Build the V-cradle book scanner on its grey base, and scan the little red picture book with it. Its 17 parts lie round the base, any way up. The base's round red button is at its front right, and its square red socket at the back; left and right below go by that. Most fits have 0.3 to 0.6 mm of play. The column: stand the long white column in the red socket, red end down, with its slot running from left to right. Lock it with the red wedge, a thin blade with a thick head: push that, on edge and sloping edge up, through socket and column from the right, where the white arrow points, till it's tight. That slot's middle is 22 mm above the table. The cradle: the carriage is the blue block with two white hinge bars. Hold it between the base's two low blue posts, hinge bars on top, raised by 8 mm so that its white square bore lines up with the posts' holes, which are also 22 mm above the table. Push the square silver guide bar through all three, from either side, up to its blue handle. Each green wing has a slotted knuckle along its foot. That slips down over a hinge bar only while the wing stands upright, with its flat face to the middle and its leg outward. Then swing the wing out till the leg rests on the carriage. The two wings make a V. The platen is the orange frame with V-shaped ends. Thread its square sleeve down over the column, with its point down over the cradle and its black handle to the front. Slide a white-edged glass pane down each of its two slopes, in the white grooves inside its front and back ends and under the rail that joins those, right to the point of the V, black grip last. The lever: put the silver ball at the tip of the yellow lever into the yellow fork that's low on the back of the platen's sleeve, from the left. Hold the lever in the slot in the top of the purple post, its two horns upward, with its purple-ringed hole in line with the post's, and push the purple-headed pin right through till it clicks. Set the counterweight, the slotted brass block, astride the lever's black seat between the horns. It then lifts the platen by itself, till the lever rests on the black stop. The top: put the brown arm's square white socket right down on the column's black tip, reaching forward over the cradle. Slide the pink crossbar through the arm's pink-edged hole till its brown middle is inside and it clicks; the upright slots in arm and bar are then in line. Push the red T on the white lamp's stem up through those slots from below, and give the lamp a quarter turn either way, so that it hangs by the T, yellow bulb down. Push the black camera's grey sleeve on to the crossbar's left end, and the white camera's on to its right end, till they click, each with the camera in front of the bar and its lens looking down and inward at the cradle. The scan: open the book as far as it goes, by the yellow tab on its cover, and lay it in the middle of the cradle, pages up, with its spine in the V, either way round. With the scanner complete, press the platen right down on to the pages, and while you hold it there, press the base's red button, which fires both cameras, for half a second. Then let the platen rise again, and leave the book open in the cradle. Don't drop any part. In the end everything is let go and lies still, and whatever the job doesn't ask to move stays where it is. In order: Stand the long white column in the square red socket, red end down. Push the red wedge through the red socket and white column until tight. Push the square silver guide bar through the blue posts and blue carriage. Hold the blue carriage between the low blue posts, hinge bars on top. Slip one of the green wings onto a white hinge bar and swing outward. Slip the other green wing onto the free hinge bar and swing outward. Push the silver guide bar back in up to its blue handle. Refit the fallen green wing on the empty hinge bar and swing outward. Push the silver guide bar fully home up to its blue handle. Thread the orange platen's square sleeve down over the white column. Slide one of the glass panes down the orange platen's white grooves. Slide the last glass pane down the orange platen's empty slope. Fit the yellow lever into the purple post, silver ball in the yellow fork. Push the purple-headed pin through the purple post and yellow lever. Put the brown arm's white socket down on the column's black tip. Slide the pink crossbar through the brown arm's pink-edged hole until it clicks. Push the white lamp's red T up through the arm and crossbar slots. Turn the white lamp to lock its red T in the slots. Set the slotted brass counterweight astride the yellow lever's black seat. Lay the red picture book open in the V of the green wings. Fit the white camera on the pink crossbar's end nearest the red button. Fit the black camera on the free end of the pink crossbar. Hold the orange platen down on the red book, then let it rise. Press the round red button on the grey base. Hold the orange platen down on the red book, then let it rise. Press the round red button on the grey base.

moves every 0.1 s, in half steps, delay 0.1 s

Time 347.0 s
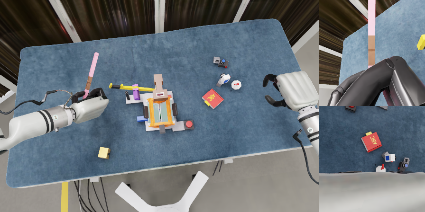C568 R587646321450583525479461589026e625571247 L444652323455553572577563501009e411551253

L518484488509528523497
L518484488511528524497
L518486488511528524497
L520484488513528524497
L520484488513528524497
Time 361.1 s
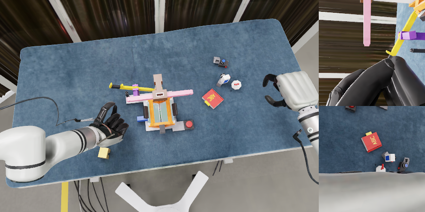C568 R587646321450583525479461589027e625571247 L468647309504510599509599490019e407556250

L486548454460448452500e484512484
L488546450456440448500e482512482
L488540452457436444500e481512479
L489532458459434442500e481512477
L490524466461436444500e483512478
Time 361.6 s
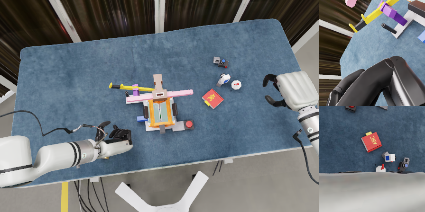C568 R587646321450583525479461589027e625571247 L465659297469553579562574475019e402559246

L489516474463436447500e486508480
L486508482468438451500e486510480
L485504490473444458500e486510480
L482502496478452465500e490508485
L486500502487466474500e493506489
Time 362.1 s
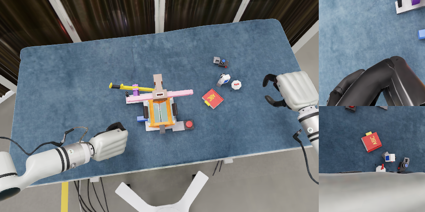C568 R587646321450583525479461589027e625571247 L462662292468587539594534503019e398562241

L490500501492480485500e495504493
L496500501497492494500e498502498
hold
hold
hold
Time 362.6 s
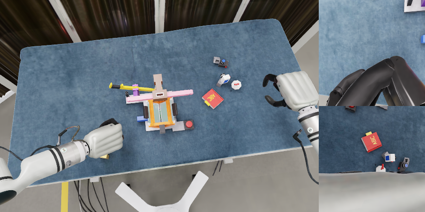C568 R587646321450583525479461589027e625571247 L460662292472591530596525513019e397562239

hold
L498500500498496498500e500500500
L494498501493486489500e499502496
L486496502489472478500e495504491
L475494509488460470500e492506485
L462492511485448462500e488508480
L450486516486438456500e489508476
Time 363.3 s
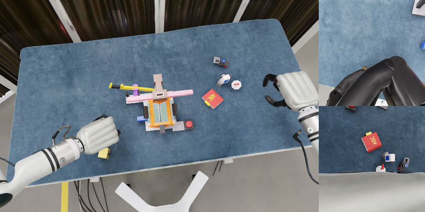C568 R587646321450583525479461589027e625571247 L457661292485597516594509534019e396563237

L435482520488432452500e487508474
L420478524491430448500e487510472
L404474522496430451500e487508472
L393472518502432456500e489508472
L386470511505436458500e489508472
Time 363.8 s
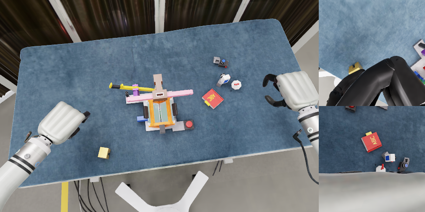C568 R587646321450583525479461589027e625571247 L438655297524596510553478582019e393565230

L385468503509442463500e491506473
L394468496512448471500e493506475
L408470492511458479500e495504479
L431476491510470483500e496502485
L455486492507482493500e497502492
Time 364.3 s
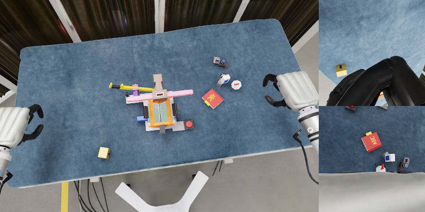C568 R587646321450583525479461589027e625571247 L412647298542584533503462592019e391567225

L480496495502492498500e499500496
L496500499
hold
hold
hold
R504510513499512508487
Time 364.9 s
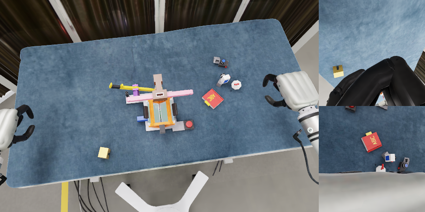C568 R587646321450583525479461589027e625573248 L408646297542583537497460592019e391567224

R509520527498524516487
R503538537499528520500
R499550542501526520500
R494536528500516514500
R494538528502514512500
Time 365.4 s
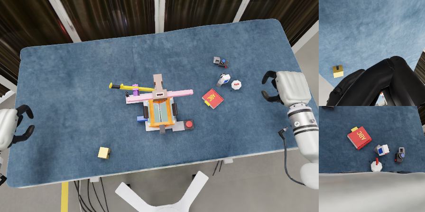C568 R589653328446577535503460592020e624585250 L408646297542583537497460592019e391567224

R497550536506520515500
R495548526502518514500
R491548523506518515500
R494552528510522517500
R492546517504516513500
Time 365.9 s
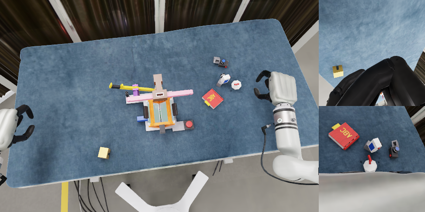C568 R589665335444568548523457588020e618601252 L408646297542583537497460592019e391567224

R491538511507514511500
R494536511510516513500
R491538505507516511500
R494522503505510507500
R492516501507510507500
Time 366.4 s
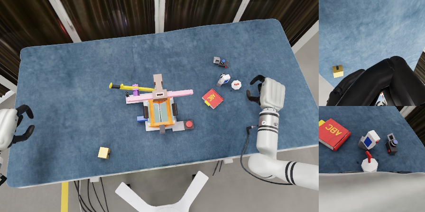C568 R588674338445559559539455581020e608616251 L408646297542583537497460592019e391567224

R496518501507512507500
R492520499507510507500
R494516499507510507500
R494512499505508505500
R492512499509512507500
